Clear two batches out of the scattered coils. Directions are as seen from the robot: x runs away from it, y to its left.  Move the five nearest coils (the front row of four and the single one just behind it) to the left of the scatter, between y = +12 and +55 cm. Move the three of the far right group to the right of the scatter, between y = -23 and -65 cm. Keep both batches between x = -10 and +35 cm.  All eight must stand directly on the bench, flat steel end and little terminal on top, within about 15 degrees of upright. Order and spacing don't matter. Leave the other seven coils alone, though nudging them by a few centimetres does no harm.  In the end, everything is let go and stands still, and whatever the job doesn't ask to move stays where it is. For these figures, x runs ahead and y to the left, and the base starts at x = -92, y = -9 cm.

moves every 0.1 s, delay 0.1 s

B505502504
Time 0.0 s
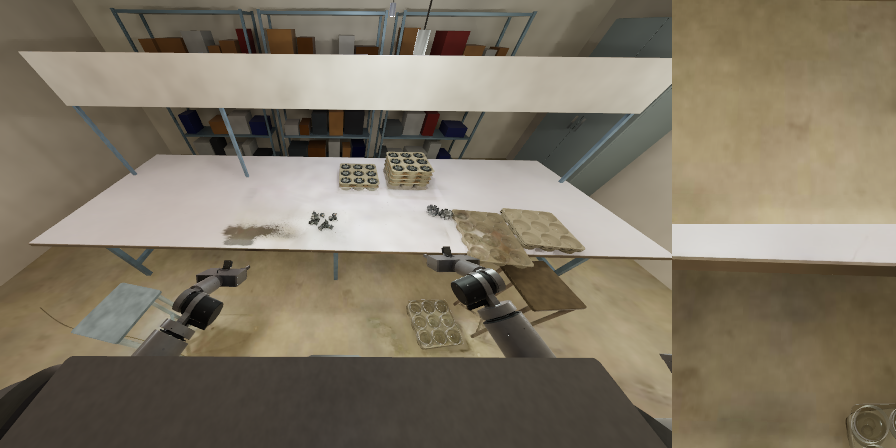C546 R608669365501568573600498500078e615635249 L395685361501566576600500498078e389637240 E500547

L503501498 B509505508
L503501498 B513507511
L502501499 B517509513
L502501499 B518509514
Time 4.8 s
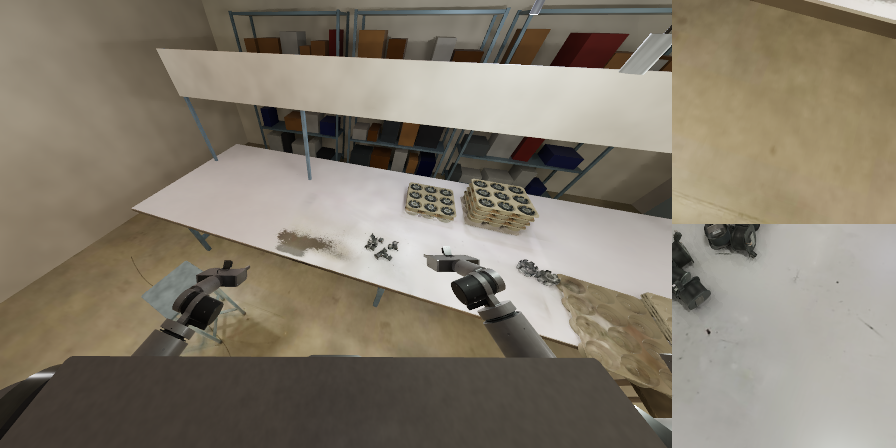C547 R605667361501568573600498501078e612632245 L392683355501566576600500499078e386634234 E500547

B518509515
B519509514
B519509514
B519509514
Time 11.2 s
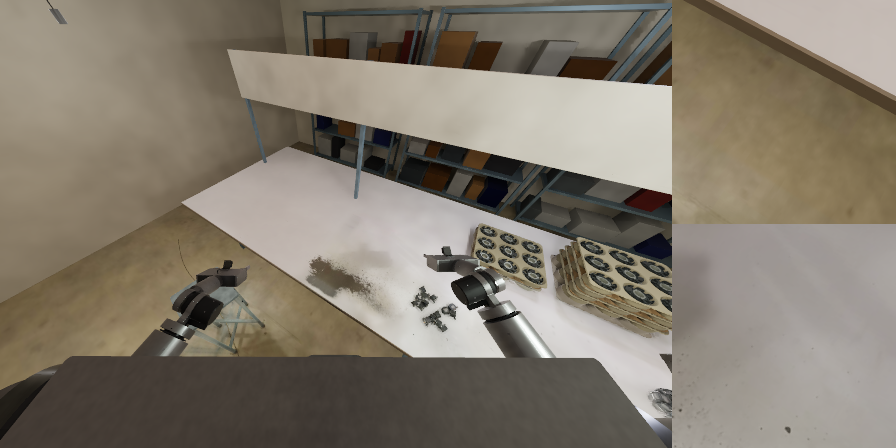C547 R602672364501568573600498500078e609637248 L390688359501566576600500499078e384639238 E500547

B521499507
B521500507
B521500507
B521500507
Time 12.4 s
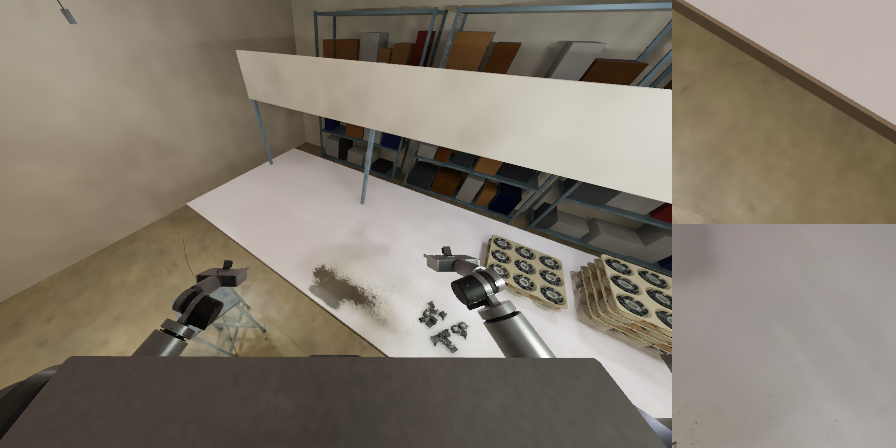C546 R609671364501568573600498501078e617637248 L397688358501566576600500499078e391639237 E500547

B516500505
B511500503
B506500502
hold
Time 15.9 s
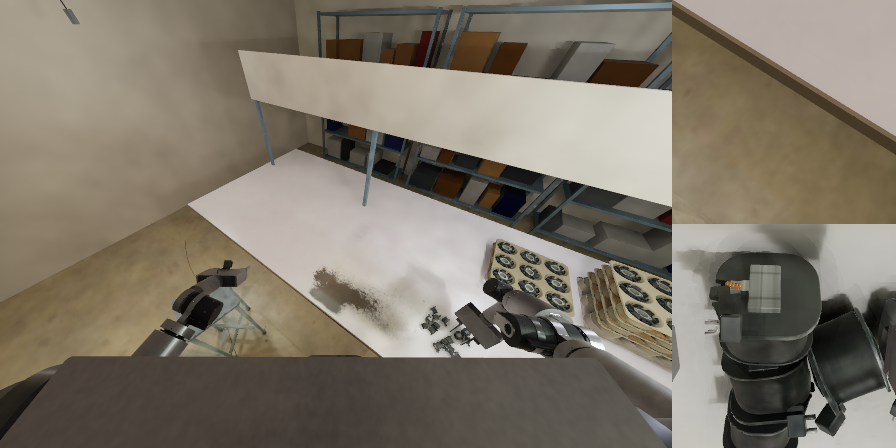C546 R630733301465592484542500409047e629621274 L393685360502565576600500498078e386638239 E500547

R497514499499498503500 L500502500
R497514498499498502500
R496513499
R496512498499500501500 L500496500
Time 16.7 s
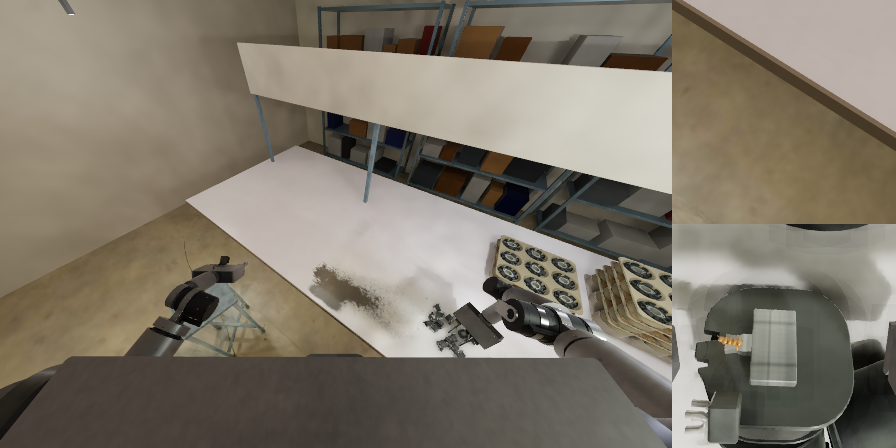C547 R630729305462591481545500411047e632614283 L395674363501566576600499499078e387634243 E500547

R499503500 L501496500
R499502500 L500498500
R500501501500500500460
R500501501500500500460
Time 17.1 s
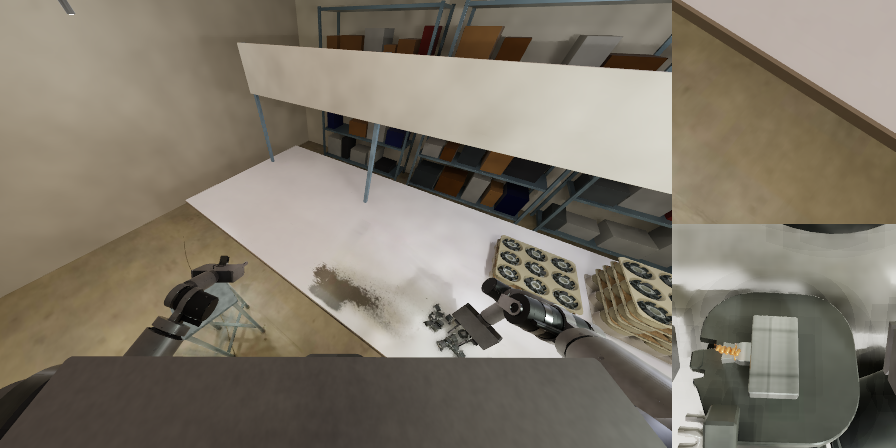C547 R629730305462591481545500411047e633614283 L395674363501566575600499499078e387634243 E500547

R500501500500500500468
R501501500500500500468
R500501501500500500468
R500490501
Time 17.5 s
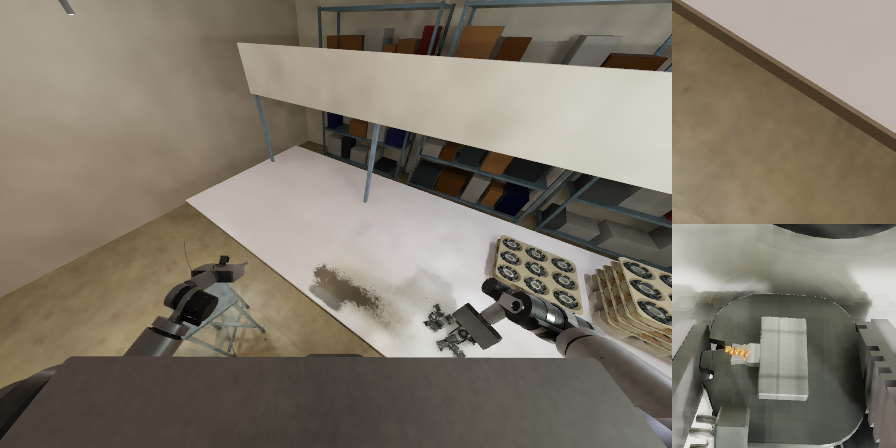C547 R629730305462591481545500411032e633614283 L395673363501566575600499499078e387633243 E500547

R500480500
R500470500 L500498499
R509473500499501499490
R499478500501500500490 L501502500
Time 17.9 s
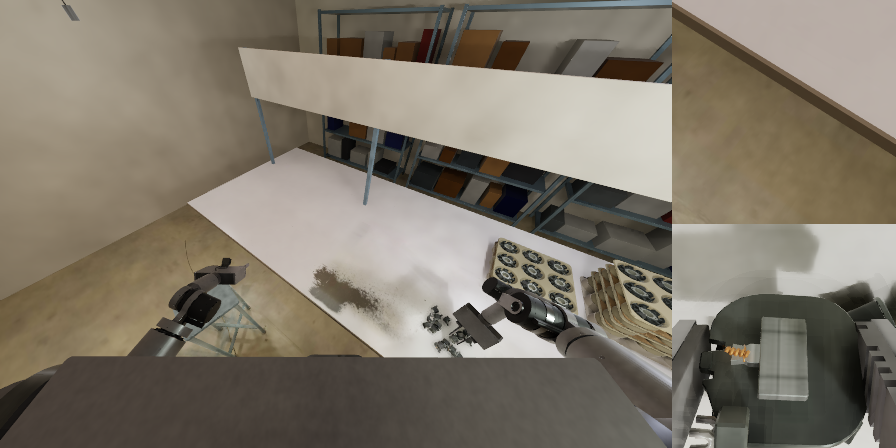C546 R628726297462590481543499410032e631613275 L394676358502565576600500498078e386632238 E500547

R494470500e478544445 L501506500e501503500
R496460499e477556437 L500506499e499511499
R495468491e485543451 L500512499e500512499
R495478490e493519473 L500508500
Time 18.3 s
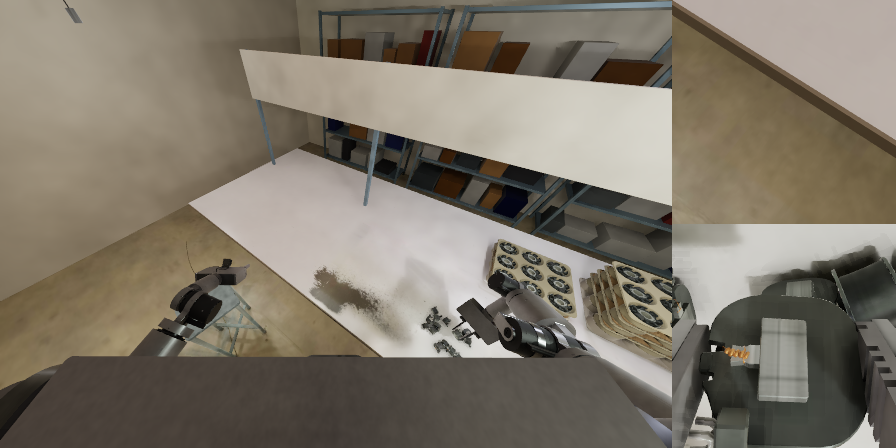C546 R629722304462591483543501410032e627624270 L394682362502565576600499498078e386635242 E500547

R499496494
R502501499
R502500499
R502501499
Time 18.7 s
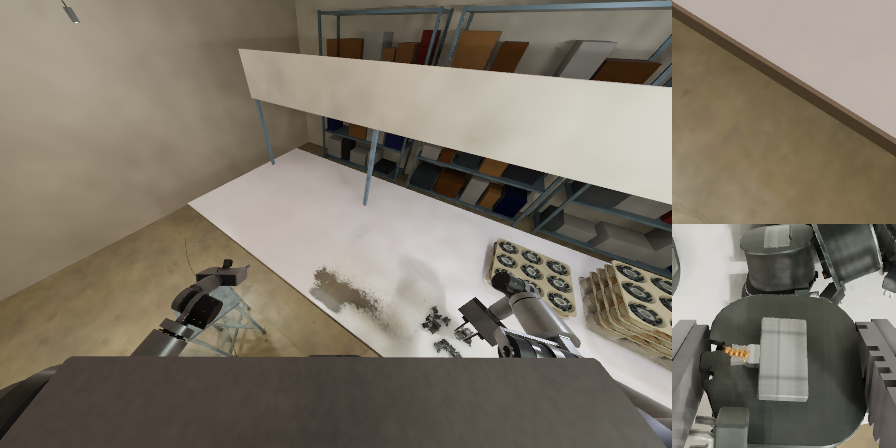C546 R627718301462591482544500410032e625627264 L394682362502565576600499498078e386635241 E500547

R502501499
hold
hold
hold
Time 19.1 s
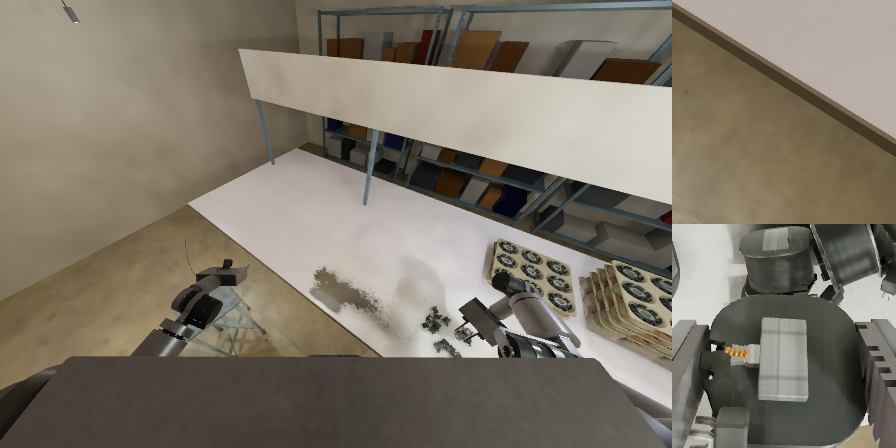C546 R628718301462591482544500410032e625627264 L394682362502565576600499498078e386635241 E500547

R502501499499499499490e500499502
R504504496498499496490e499500502
R507507493496498493490e497501500
R511509490494496489490e495501501
R515510489494495485490e493502500
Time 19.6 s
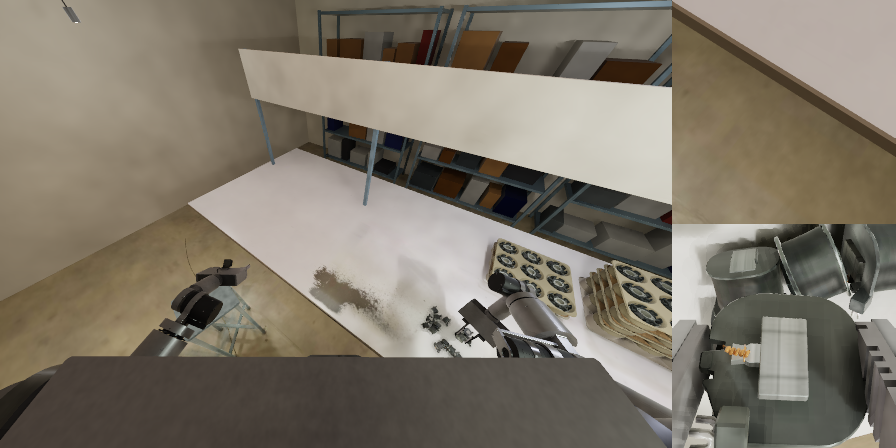C546 R630719299469592477546493411032e624627264 L394682362502565576600499498078e386635241 E500547

R518510489494494482490e492503498
R520510491495493480490e490502499
R521508497497491478490e488503499
R520505503499489476490e486503499
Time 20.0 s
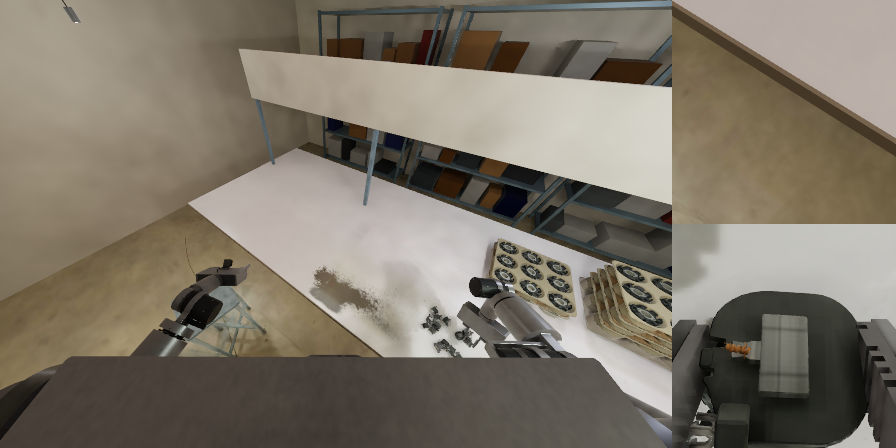C546 R637723296494595469548475416032e621628264 L394682362502565576600499498078e386635241 E500547

R517502511501488476490e485503499
R511499520504486476490e484502499
R504495529508484477490e482503497
R494493535511482479490e480504495
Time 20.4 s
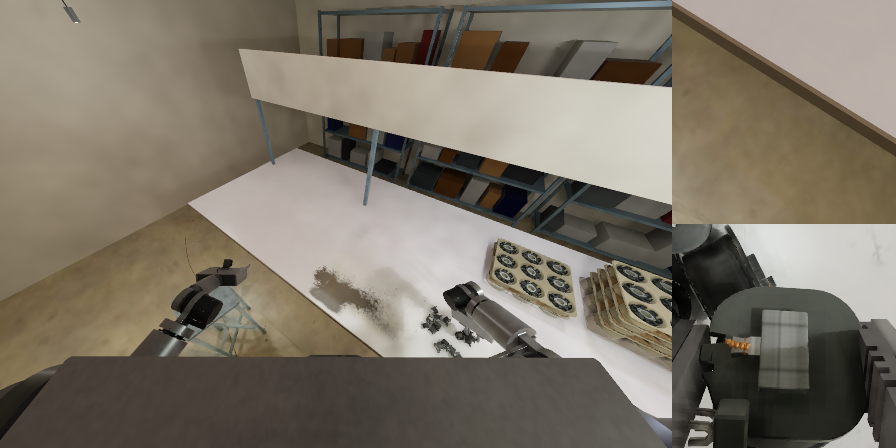C546 R645723302538589475550458424032e614629263 L394682362502565576600499498078e386635241 E500547

R481492541514480481490e479503495
R468491545515479485490e479502496
R455490546517478488490e478502495
R443489545518478492490e478502494
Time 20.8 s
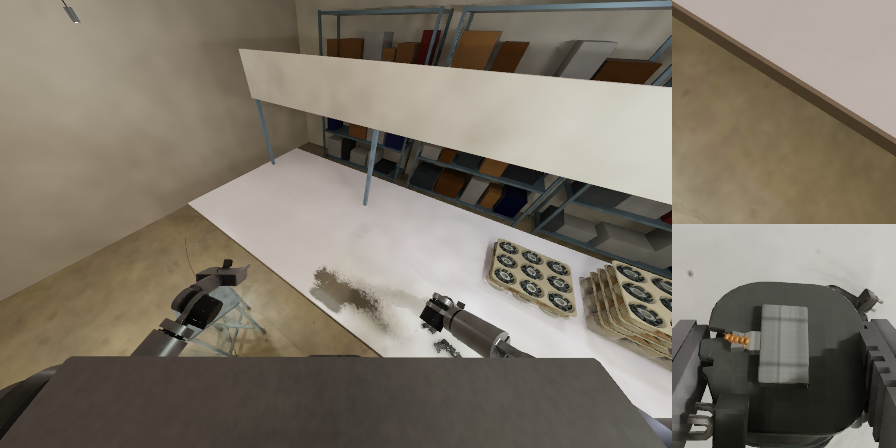C546 R635719320563578508559459430032e605630261 L394682362502565576600499498078e386635241 E500547

R433489539517477496490e478502493
R425488534517477498490e479501492
R420489526516478501490e479501492
R420490518514479503490e481500492
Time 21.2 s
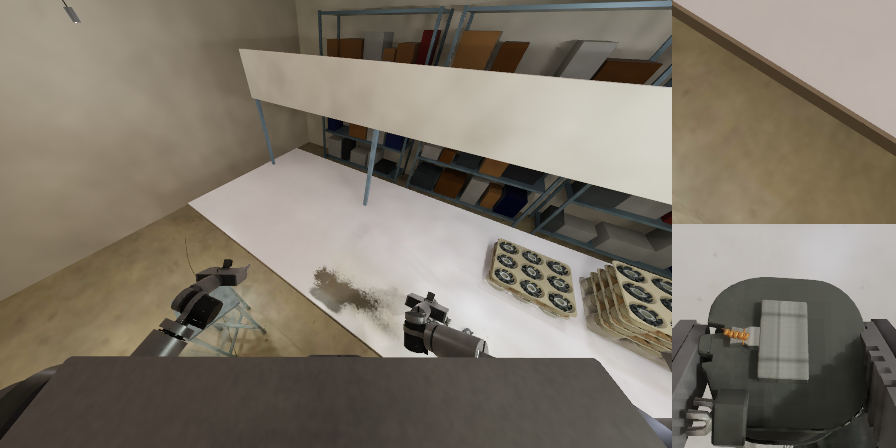C546 R610715335560568543576470442032e597630259 L394682362502565576600499498078e386635241 E500547

R422490510512480504490e483500492
R428490505510482505490e485500493
R437491500508485505490e487500494
R449493497506488504490e489499495
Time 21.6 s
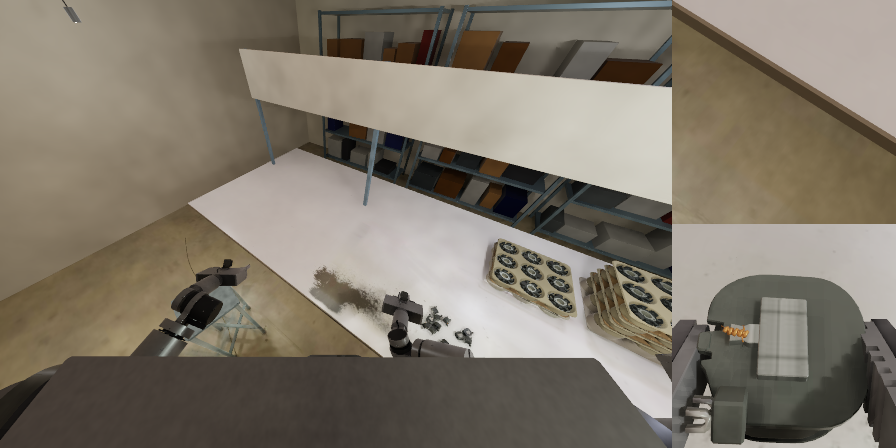C546 R578710341540559570591484462032e590630256 L394682362502565576600499498078e386635241 E500547

R463495497504491503490e492499497
R478497498502495502490e495500498
R492500499e497500499
hold
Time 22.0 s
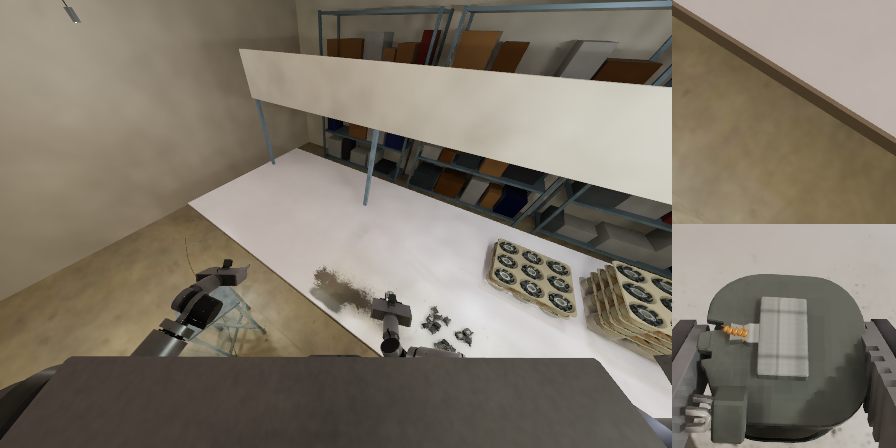C546 R562708340527556578596491473032e587630254 L394682362502565576600499498078e386635241 E500547

hold
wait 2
R500505500
R500510500
R499512500
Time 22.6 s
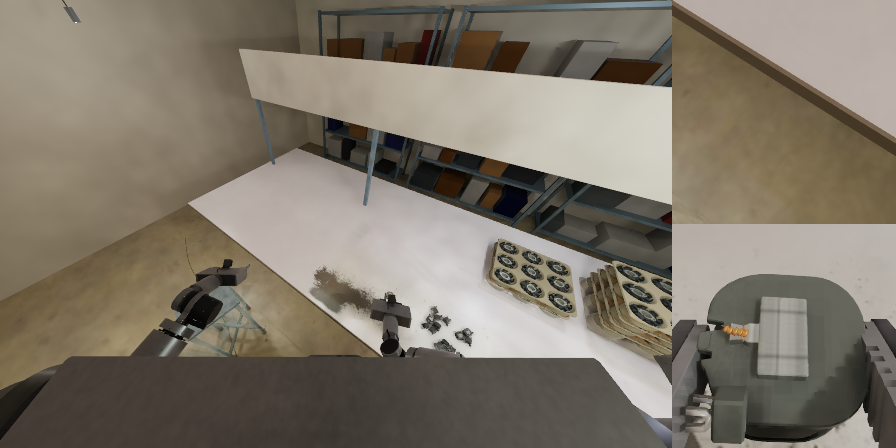C546 R562710340527556578596491473032e585629254 L394682362502565576600499498078e386635241 E500547

R499512500
R499512500
R499512500
R498512500
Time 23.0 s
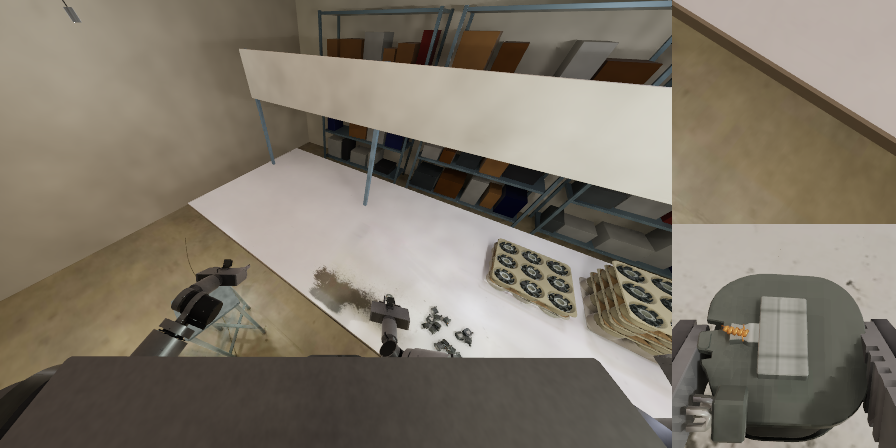C546 R562715339527556578596491473032e578628254 L394682362502565576600499498078e386636241 E500547

R498512500
R500514500
R500513500
R499513500
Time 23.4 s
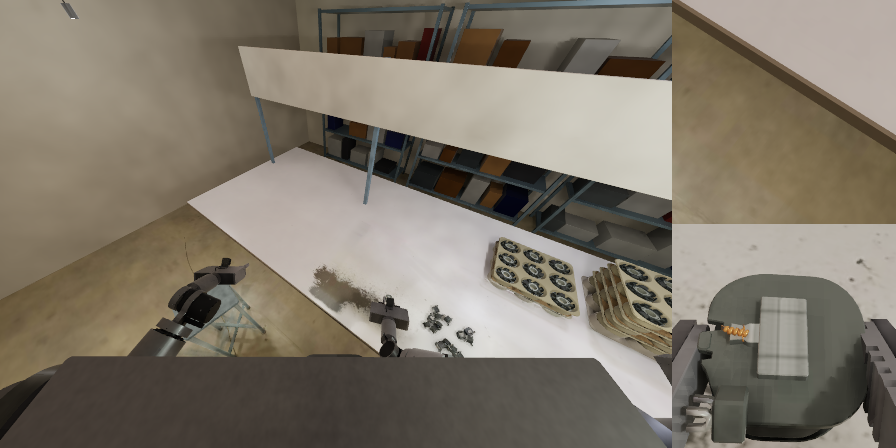C546 R562714336527557578596491474032e574624250 L394676358502565576600499498078e386633238 E500547

R500513500 L500497500
R500514500 L501497500
R500514500 L501496500
R500513500 L500496500
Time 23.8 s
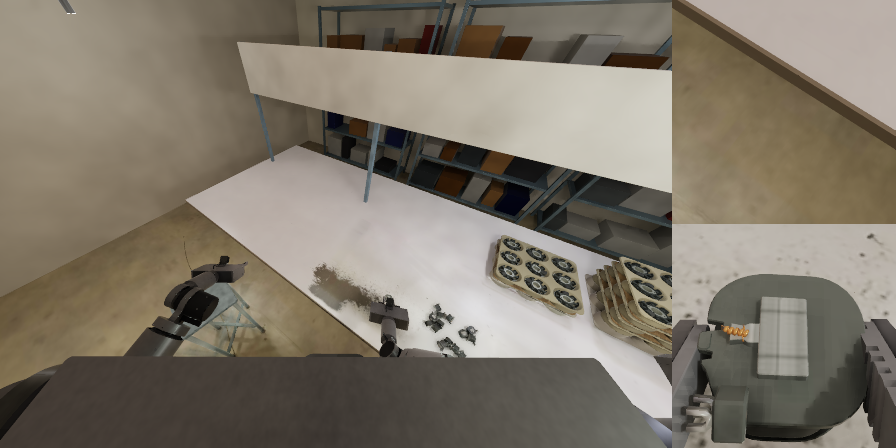C547 R563715343526556578596491475032e576624257 L395674363501566575600499499078e387634243 E500547

R500513499e505514504 L500495500
R500514500e505514504 L500495500
R502514500 L500496500
R501513500 L500496500
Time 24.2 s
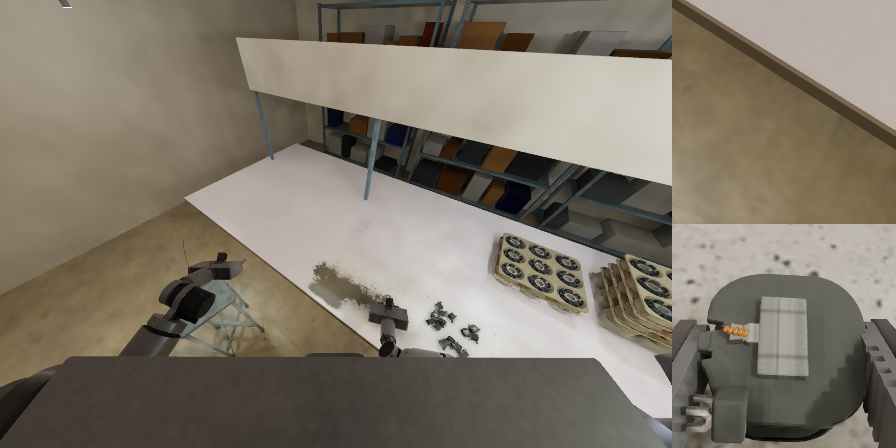C546 R559719339526557578596491474032e573628254 L392672361502566575600499499078e383637243 E500547

R500513500 L501495500
R500511500 L500495500
R500508500 L500495499
R498505500e501504503 L500495499
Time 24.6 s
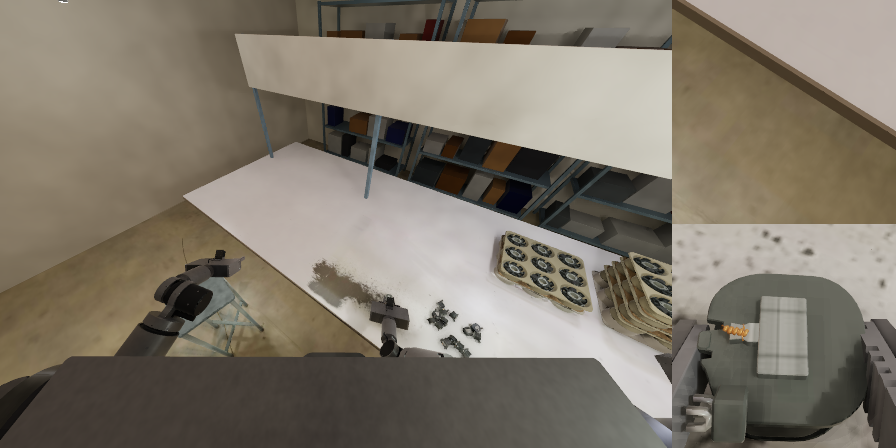C546 R564717339527556578596491473032e575626253 L396666360502566575600499498078e386636243 E500547

R499505499e504504504 L500496500
R502504500 L500496500
R501503501 L501497500
R501502500500500500525e504502504
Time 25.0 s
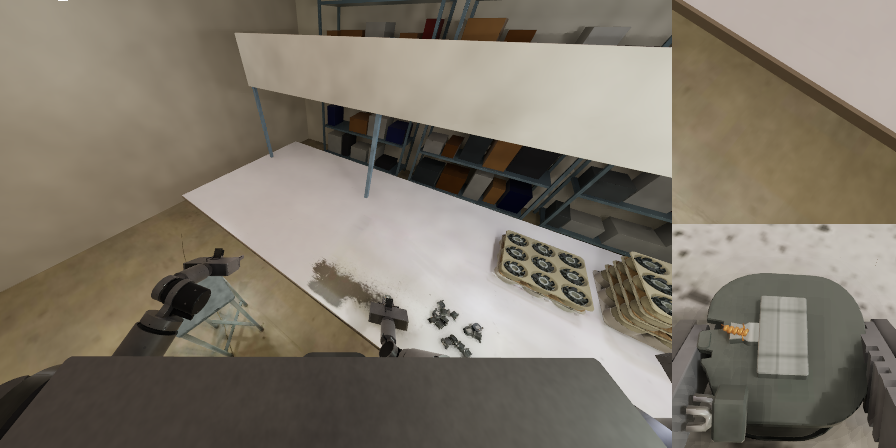C547 R560723337526557578596491474032e572632251 L393670358501566575600499499078e384641242 E500547

R501500500500500500525e504501504
R501500500500500500517
hold
hold
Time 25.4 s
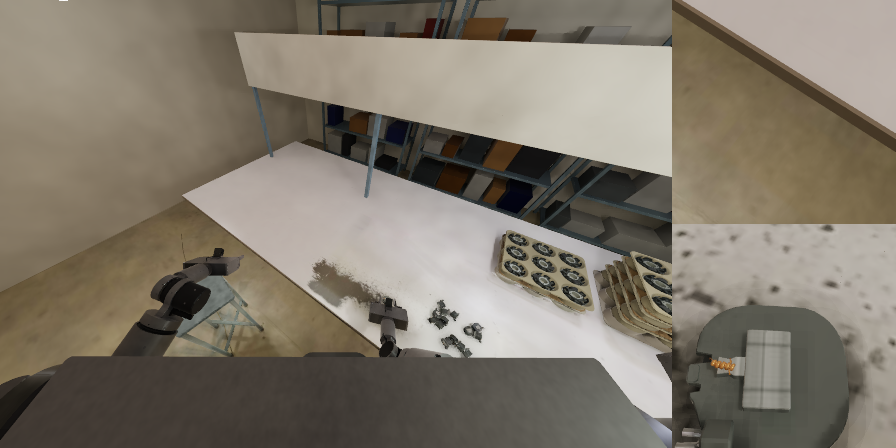C547 R560723337526557578596492475056e575632252 L393669358501566575600499499078e384641242 E500547

hold
R498493494
R496485488
R497477485
R496474480e528504508
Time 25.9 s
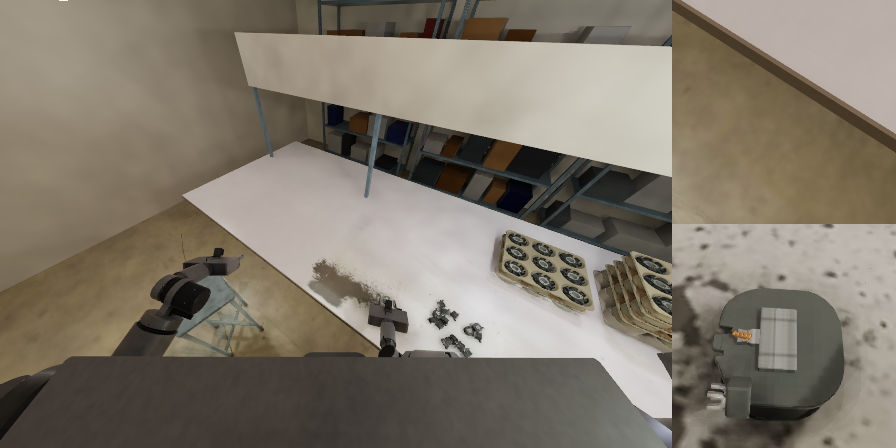C547 R558719333525557578597491475056e583634255 L393669358501566575600499499078e384641242 E500547

R496473479e522502506
R496474480
R498485489
R501496498
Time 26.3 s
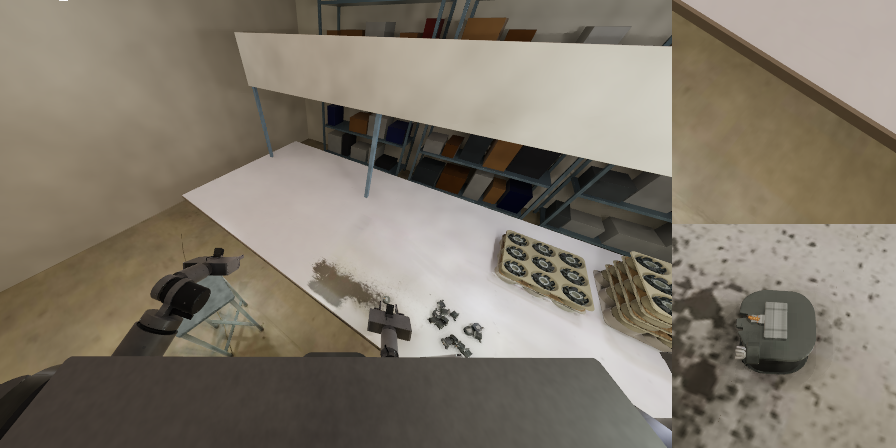C547 R555708325525557578597491475056e592636256 L393669358501566575600499499078e384641242 E500547

hold
hold
hold
hold
hold
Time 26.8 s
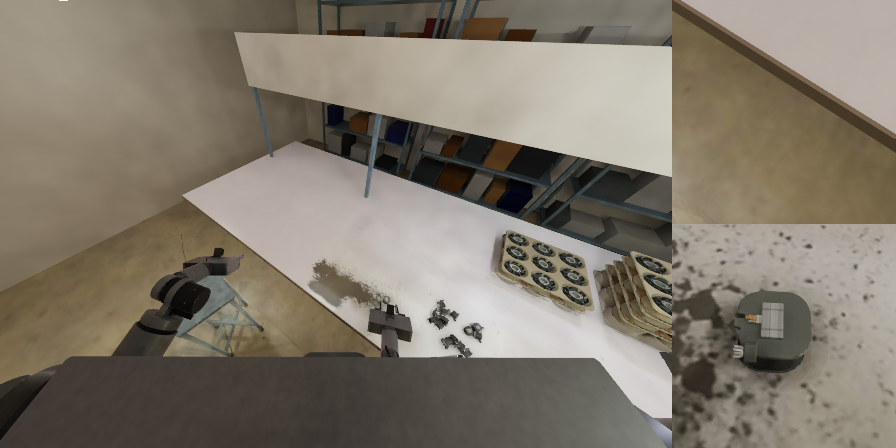C547 R556708325526557578596491475056e593636255 L393669358501566575600499499078e384641242 E500547

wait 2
R509503493500505501500e501502494
R532509475499515505500e508507479
R560515452499527507500e517510461
R582516433500534505500e521510449
R588511424502535502500e522506446
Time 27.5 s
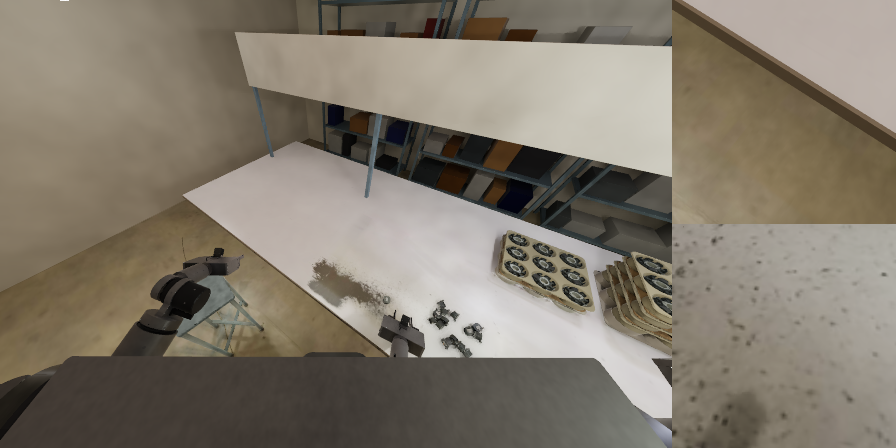C547 R574712311543559568586498448056e597638245 L393669358501566575600499499078e384641242 E500547

R580505430502531499500e519502452
R553501452501520498500e512499468
R521500480500507499500e505500487
R504500496
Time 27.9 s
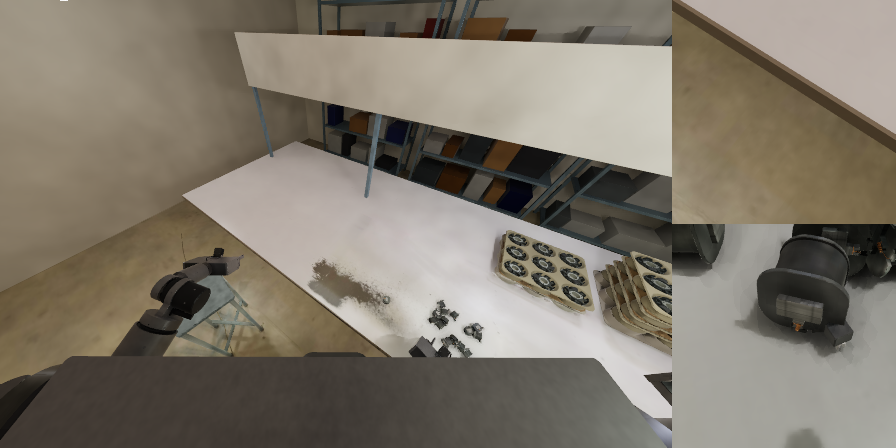C547 R601714287565558550561500421056e604639228 L393669358501566575600499499078e384641242 E500547

hold
hold
hold
R503505502500503500494
R507508504500505499494
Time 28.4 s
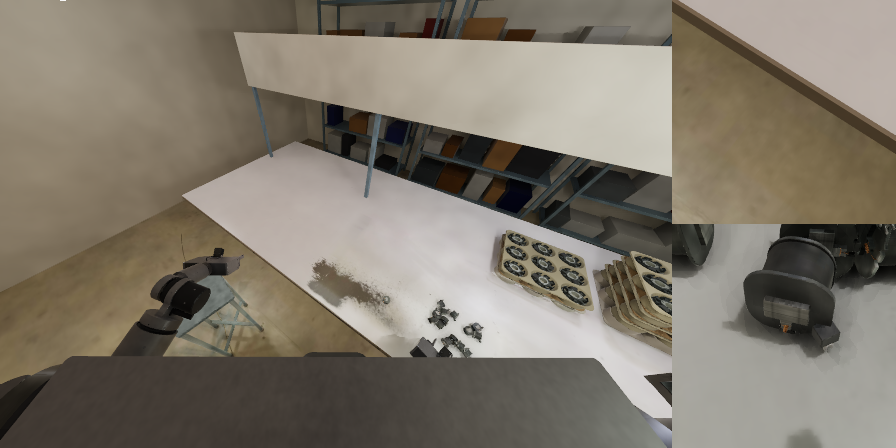C547 R602714287565558549560500420054e604639228 L393669358501566575600499499078e384641242 E500547

R507509506501505500500
R507509505500505500500
R507509505500506500500
R507509506500506500500
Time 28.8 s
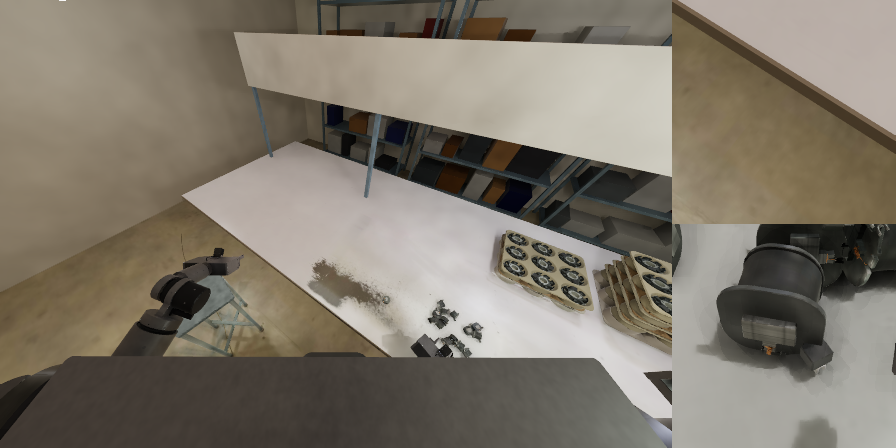C547 R605718289569557544554499416051e601640231 L393669358501566575600499499078e384641242 E500547

R507510506500505500500
R507510505500505500500
R508509505500504500500
R508508505
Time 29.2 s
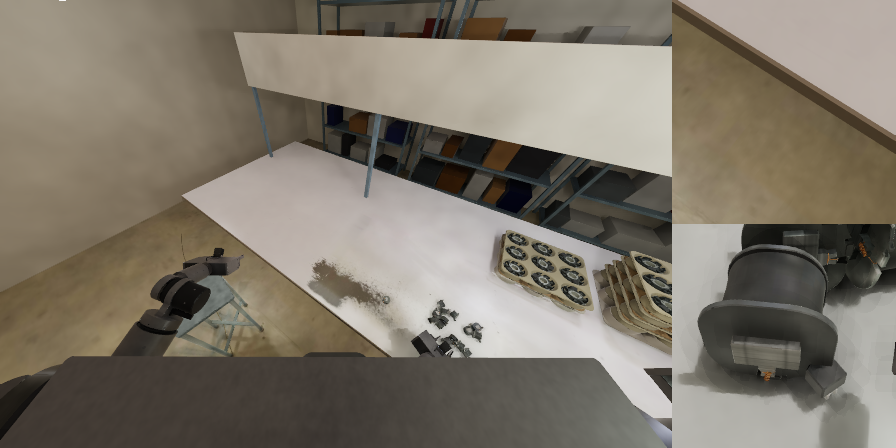C547 R609721291573557539548499412051e597639235 L393669358501566575600499499078e384641242 E500547

R507506504
R505504503
R503503502
R503502501
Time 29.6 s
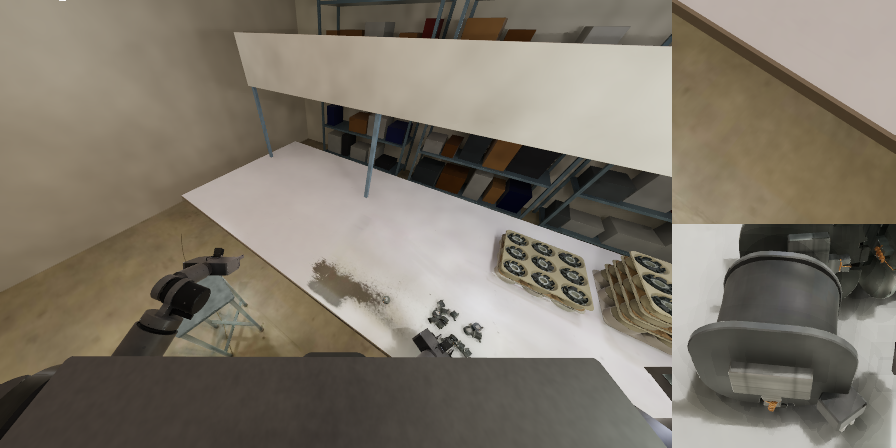C547 R611724293573557538547500412051e597639237 L393669358501566575600499499078e384641242 E500547

R502502501
hold
R500501500500500501460
R500501500500500501460
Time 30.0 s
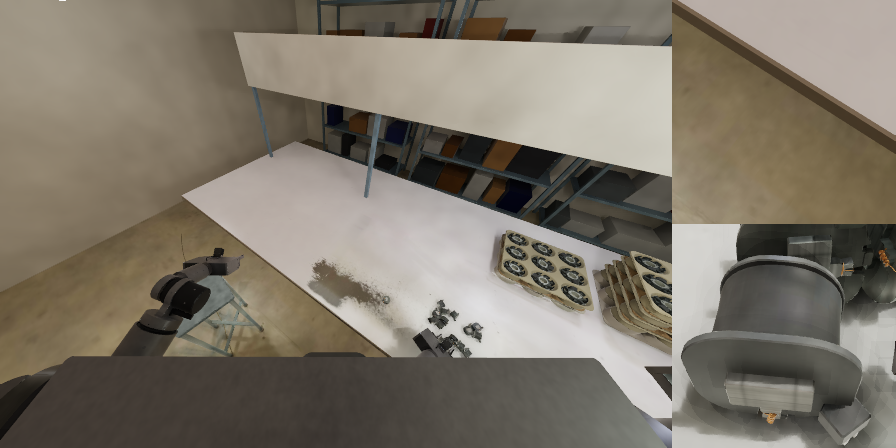C547 R612724293573557538547500412042e597639237 L393669358501566575600499499078e384641242 E500547

R501500500500500500467
R500500500500500500467
R500501500500500500467
R500491500
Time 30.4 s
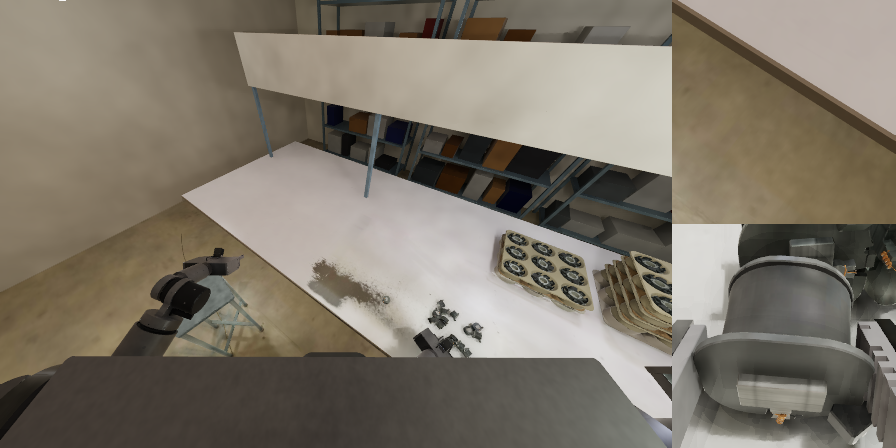C547 R612724293573557538547500412033e598639237 L393669358501566575600499499078e384641242 E500547

R500480500
R501471500
R502467499
R499475501501505507490
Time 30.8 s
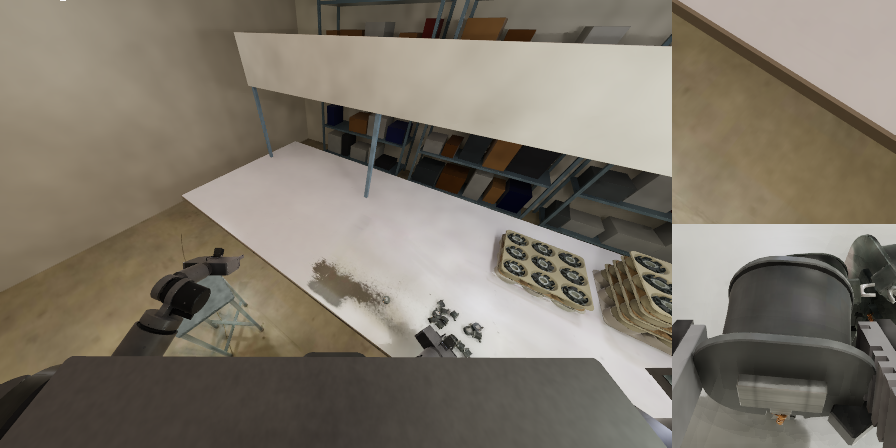C547 R611715294572558538547500412033e603640235 L393669358501566575600499499078e384641242 E500547

R495484502502508514490e521499498
R491487503502509517490e518499499
R490487504502509517490
R489486505502509517490
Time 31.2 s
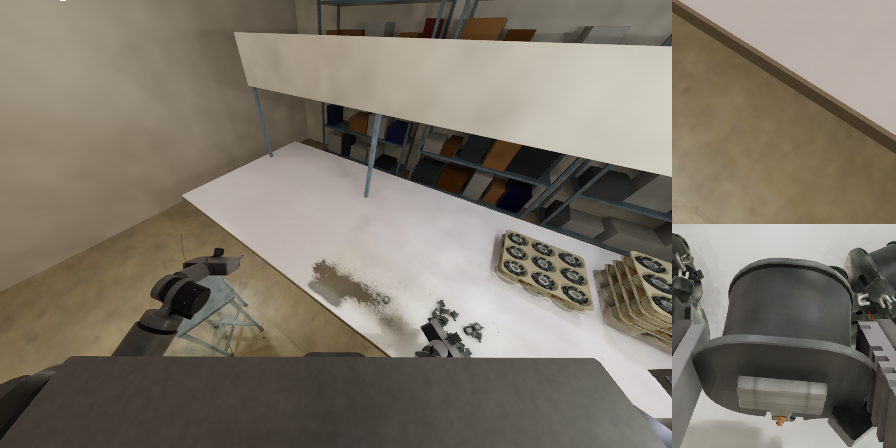C547 R608708294563570532536510407033e610639233 L393669358501566575600499499078e384641242 E500547

R489487504502509517490
R489487504502509516490
R488486504502509516490
R488486505502509517490
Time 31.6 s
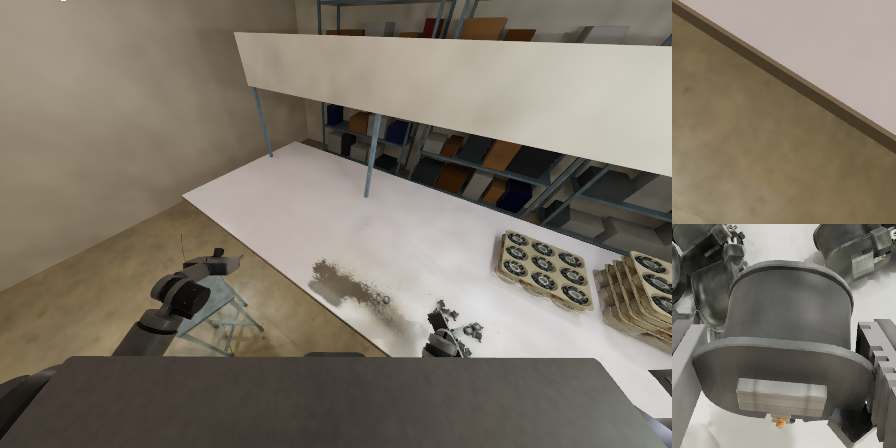C547 R603702297548583527519520404033e613639232 L393669358501566575600499499078e384641242 E500547

R488487505502509517490
R493492503501505509490
R498498500
hold
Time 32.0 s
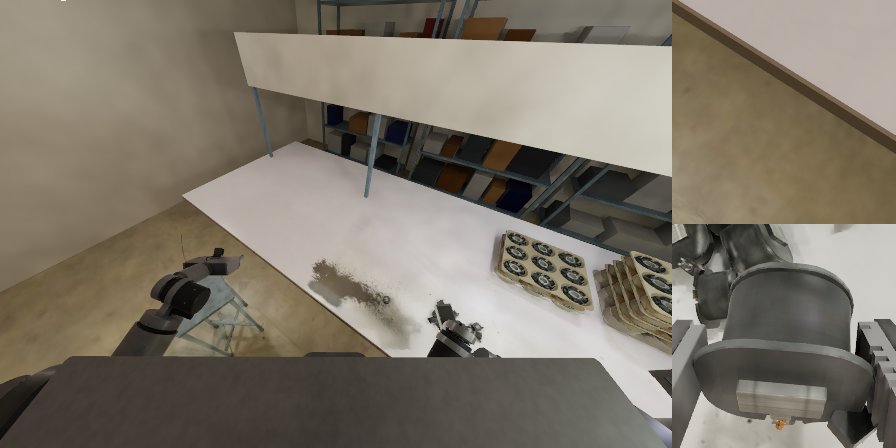C547 R600698298535590525505525403033e614639231 L393669358501566575600499499078e384641242 E500547

hold
hold
R498503502499500502490e500500501
R489513506498500507490e495501503
R475525509496500513490e489502505
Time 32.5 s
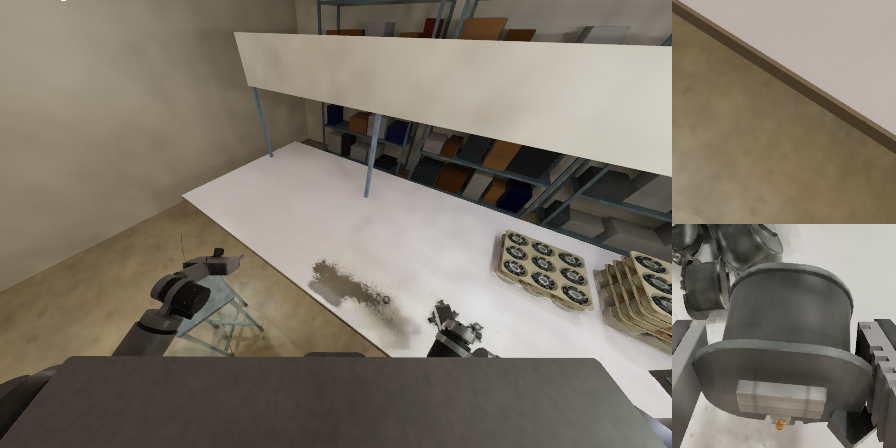C547 R599698297535591524506523403033e614639231 L393669358501566575600499499078e384641242 E500547

R462532513494500519490e484503508
R450535516494501524490e480503511
R439533518496503528490e477503511
R433526519498505531490e476502510
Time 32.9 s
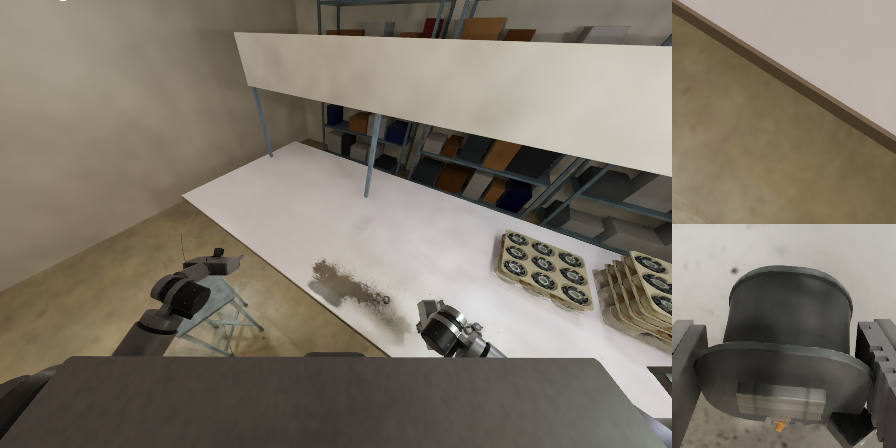C547 R584711303510598516500516401033e608640234 L393669358501566575600499499078e384641242 E500547

R431518520499508531490e476501510
R435510521500510529490e477500511
R445503521501509525490e480500509
R459499517501508519490e485499507
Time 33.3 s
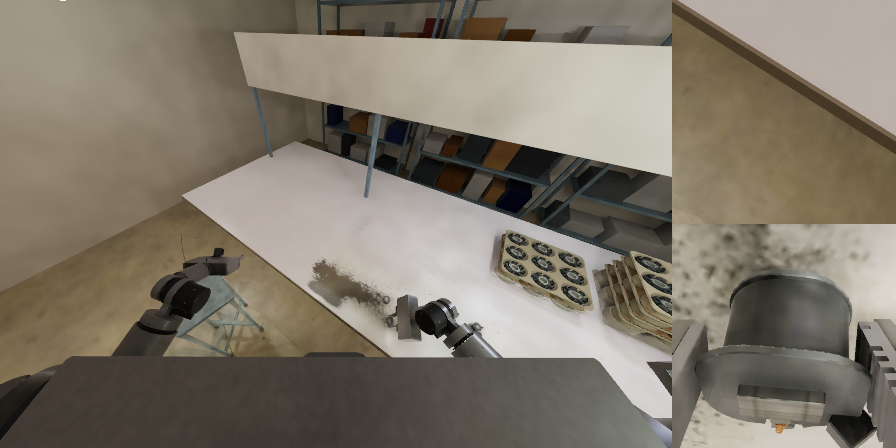C547 R554720312464592517482511402033e597640238 L393669358501566575600499499078e384641242 E500547

R475498511500506511490e491500504
R491499504500502504490e496500502
hold
hold
